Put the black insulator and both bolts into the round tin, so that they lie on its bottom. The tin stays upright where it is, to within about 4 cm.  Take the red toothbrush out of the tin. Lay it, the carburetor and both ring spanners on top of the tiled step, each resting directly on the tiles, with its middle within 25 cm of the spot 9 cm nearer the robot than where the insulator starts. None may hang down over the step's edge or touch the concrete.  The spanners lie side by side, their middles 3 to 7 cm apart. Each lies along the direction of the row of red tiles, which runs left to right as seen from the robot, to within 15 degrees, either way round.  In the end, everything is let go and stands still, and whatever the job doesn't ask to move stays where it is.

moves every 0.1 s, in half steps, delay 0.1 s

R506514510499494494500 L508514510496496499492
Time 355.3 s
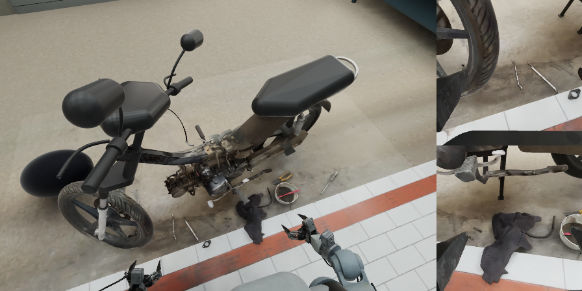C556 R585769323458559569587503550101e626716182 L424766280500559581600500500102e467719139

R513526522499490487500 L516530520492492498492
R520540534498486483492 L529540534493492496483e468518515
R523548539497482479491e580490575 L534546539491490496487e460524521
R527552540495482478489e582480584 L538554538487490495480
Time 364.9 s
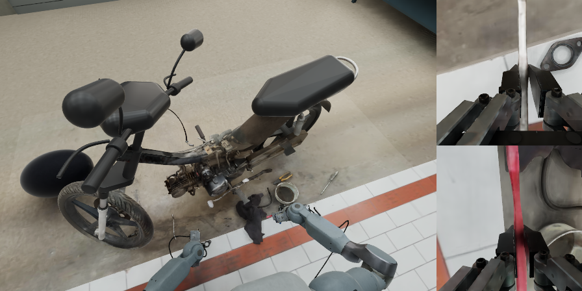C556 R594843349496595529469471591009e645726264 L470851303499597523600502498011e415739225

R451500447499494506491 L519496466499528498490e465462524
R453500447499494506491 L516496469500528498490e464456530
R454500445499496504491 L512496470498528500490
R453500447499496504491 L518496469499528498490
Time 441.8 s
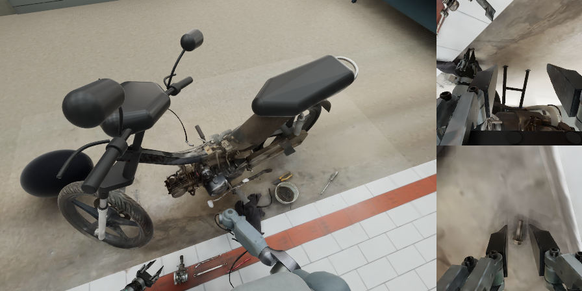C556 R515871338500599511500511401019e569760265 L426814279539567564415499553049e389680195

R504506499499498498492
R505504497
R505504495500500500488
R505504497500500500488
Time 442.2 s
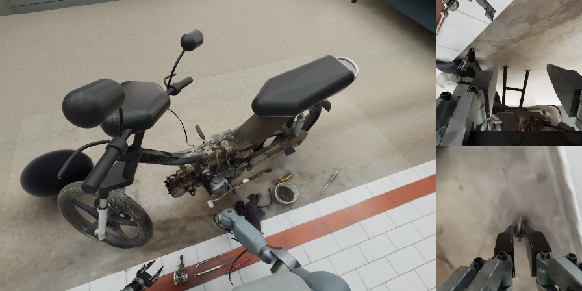C556 R515871338500599511501511401006e569759267 L426814279539567564415499553049e389680195

R501502496500500500494
R501502496500500500494
R501502496500500500494
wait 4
R504488493
R506474485
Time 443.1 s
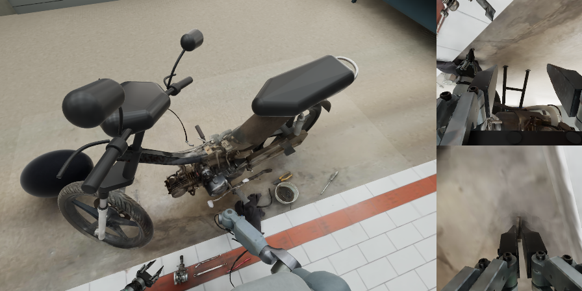C556 R516871336501600510501510400006e571760265 L426814279539567564415499553049e389680195

R503452486
R499438487
R501432486
R504430484
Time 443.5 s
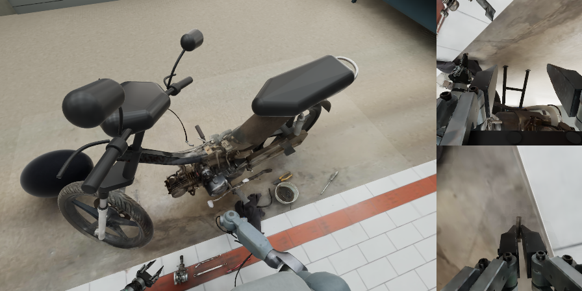C556 R519861331501600509500509400006e578761261 L426814279539567564415499553049e389680195

R515434489505506503495
R528438495507512506495e533506459
R545452503507516506495e524506444
R553464509507520506495
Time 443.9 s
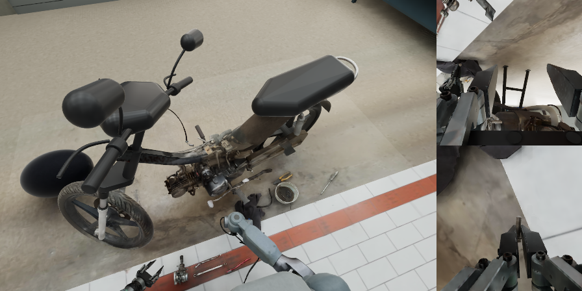C556 R525850329500599512493512401006e586762254 L426814279539567564415499553049e389680195

R562472515509522506495
R564474518509524506495
R564474516509524504495e500502442
R564474518509524504495e495500445
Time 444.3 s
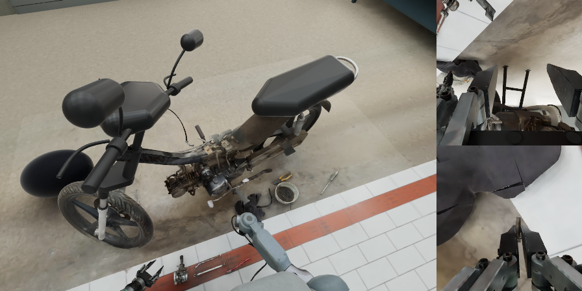C556 R539846331500599517477517404006e589762243 L426814279539567564415499553049e389680195

R558476514508524508495
R564476518509526506495
R565478520509526504495
R562478524509524506495
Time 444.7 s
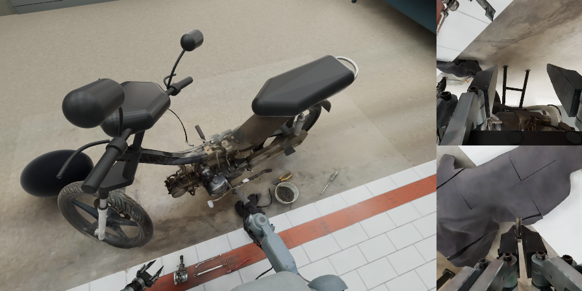C556 R552843333499597522460520411006e589762234 L426814279539567564415499553049e389680195

R562480526509524506495e476500471
R565482530509524504495e469502476
R560486533509526506495
R561486538509526506495
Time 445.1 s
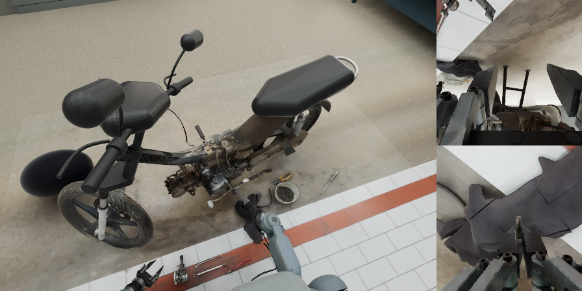C556 R565840338499596527444522420006e586762230 L426814279539567564415499553049e389680195

R560488542509526506495
R557492545509524504495
R553496550509524504495
R551498552507524506495
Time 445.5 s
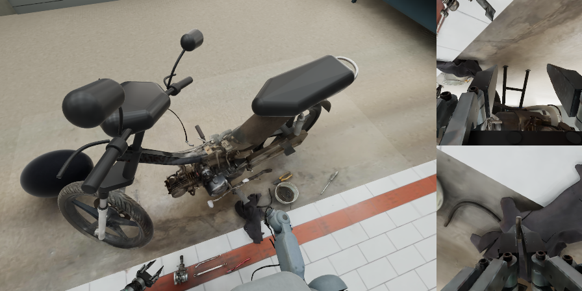C556 R577839346501595533431524432006e583762231 L426814279539567564415499553049e389680195

R548498555507524506495
R547500559507522504495
R541504560507522504495
R540506562507522506495
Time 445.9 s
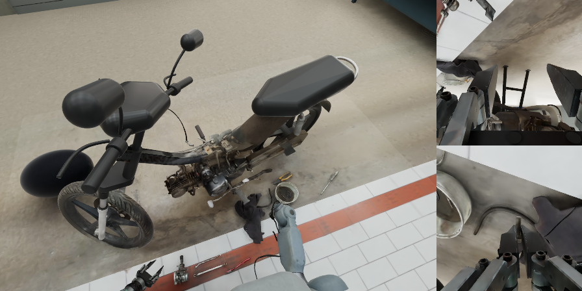C556 R588840356504593536420525445006e580763238 L426814279539567564415499553049e389680195

R537506561507520506495
R538506561507520504495
R534506562507520506495
R534506562507520506495
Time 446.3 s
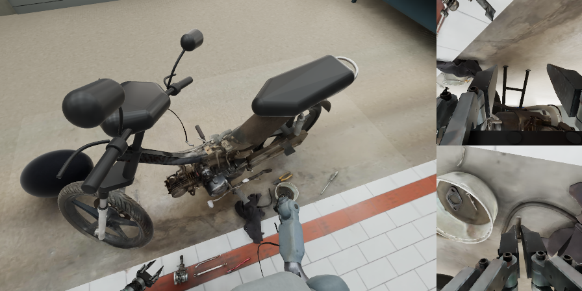C556 R596842368507592539412524458006e576763248 L426814279539567564415499553049e389680195

R536506562507520504495
R536508562507520506495
R534508562507520506495
R538506563507520504495
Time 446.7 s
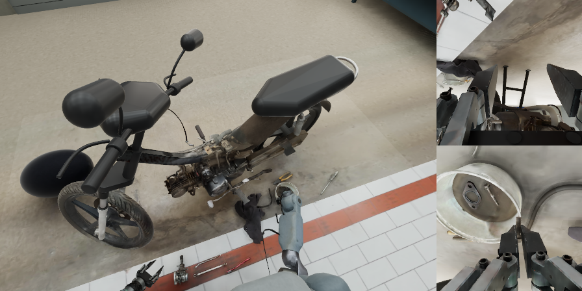C556 R604844379510590542407523473006e574761260 L426814279539567564415499553049e389680195

R535514560507518506495
R533524558505516505495
R524540545503512503495
R511552538503508503495
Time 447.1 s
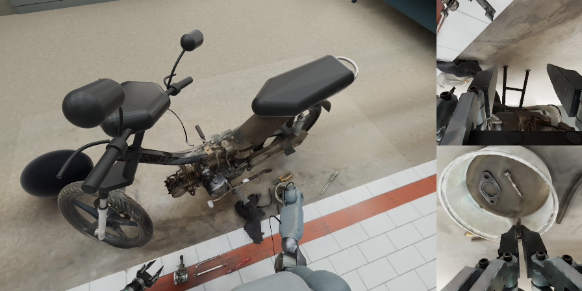C556 R612849390513588545404522484006e574758272 L426814279539567564415499553049e389680195

R502558523
R500550516
R497538514
R495520511
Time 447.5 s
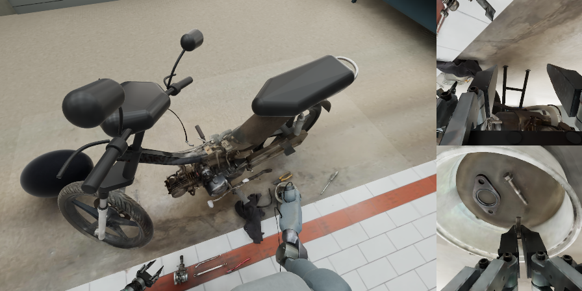C556 R613861393513588545403522486006e576754280 L426814279539567564415499553049e389680195

R499514514
R502514517
R501512515
R497510514
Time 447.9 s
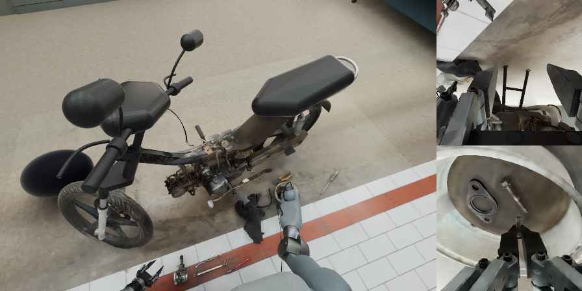C556 R613864394513589545403521486006e578752285 L426814279539567564415499553049e389680195

R499508514
R501506515
R499506512
R499506512
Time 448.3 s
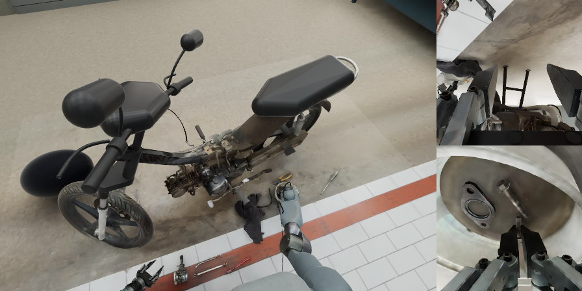C556 R613867395513589545403521486006e580750288 L426814279539567564415499553049e389680195

R499504512
R498498510
R498496508
R499496506
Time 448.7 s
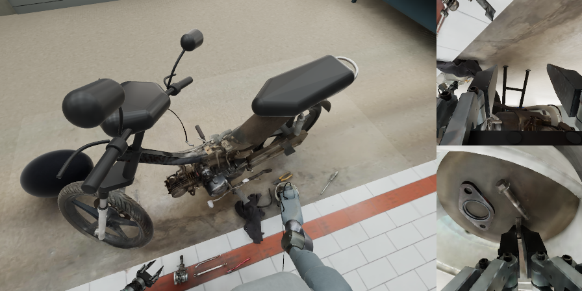C556 R613868396513588545403521486005e582748291 L426814279539567564415499553049e389680195

R499496506
R499496506
R499496506
R499496506
R499496504
hold
R500500502500500500514
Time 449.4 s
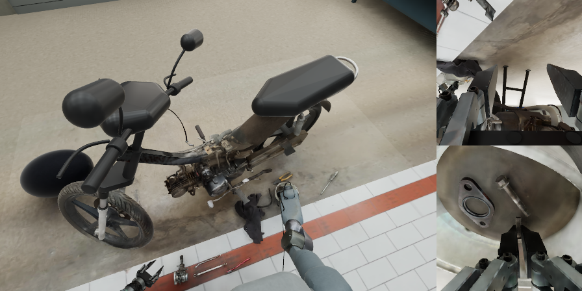C556 R613867397513588545403521486005e582748291 L426814279539567564415499553049e389680195

R498502500498500500513
R500500500500500500510
R504498501
hold
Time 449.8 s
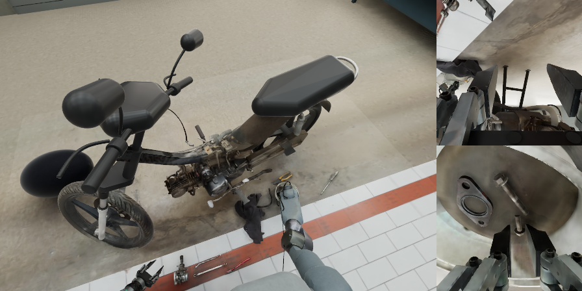C556 R613867397513588545403521486017e581748291 L426814279539567564415499553049e389680195

hold
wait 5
R498486493
R495474486
R498452485
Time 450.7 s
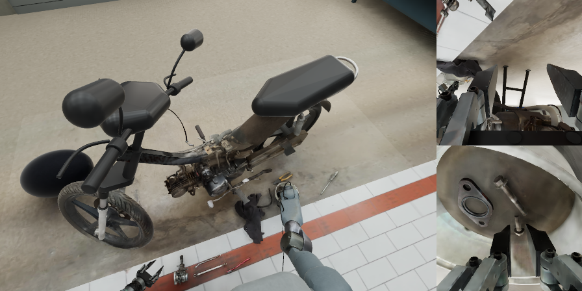C556 R612866395512589544403520486017e579751287 L426814279539567564415499553049e389680195

R501436486
R504426491
R504424491
R502424490
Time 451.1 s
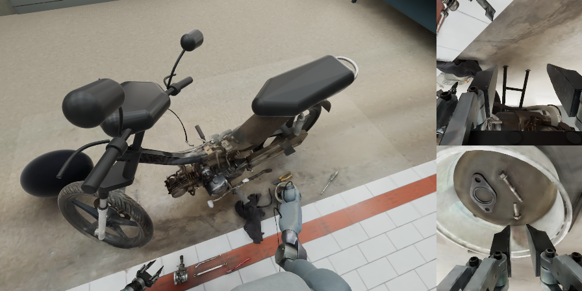C556 R611853391512589544403520486017e574756276 L426814279539567564415499553049e389680195

R500424490
R499426489
R497426489
R497426487
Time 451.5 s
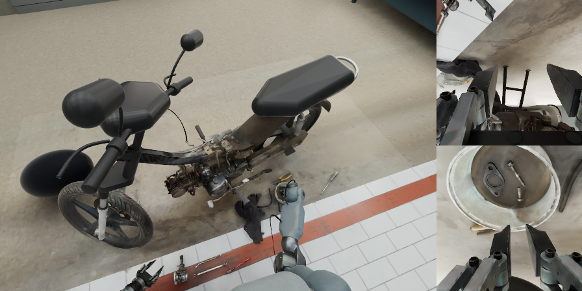C556 R611839388512589544403520486017e571759270 L426814279539567564415499553049e389680195

R497426487
R497454495
R501480504
R502496500
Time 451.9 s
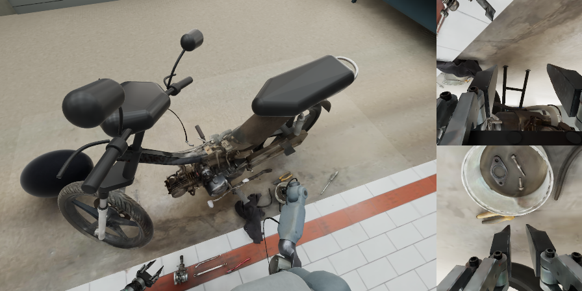C556 R610830386513588545403521486017e567759268 L426814279539567564415499553049e389680195

hold
hold
hold
hold
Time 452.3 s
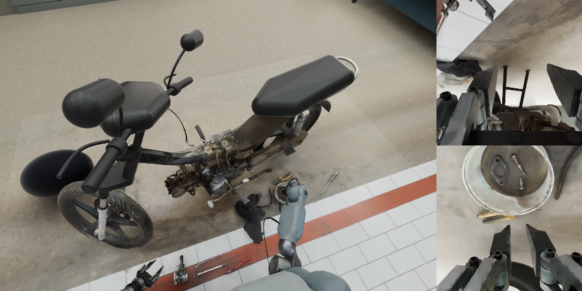C556 R610830386513588545403521486017e567759268 L426814279539567564415499553049e389680195

hold
hold
hold
hold
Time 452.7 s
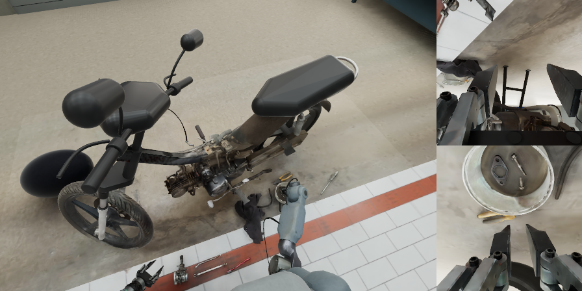C556 R610830386513588545403521486017e567759268 L426814279539567564415499553049e389680195

hold
hold
hold
hold
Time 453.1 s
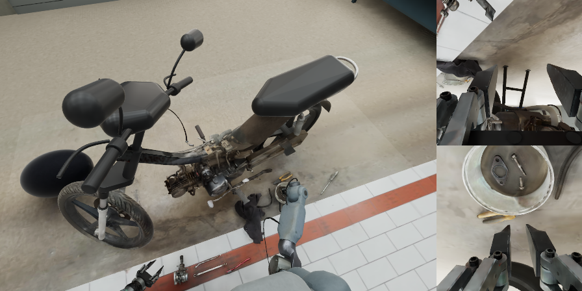C556 R610830386513588545403521486017e567759268 L426814279539567564415499553049e389680195

done
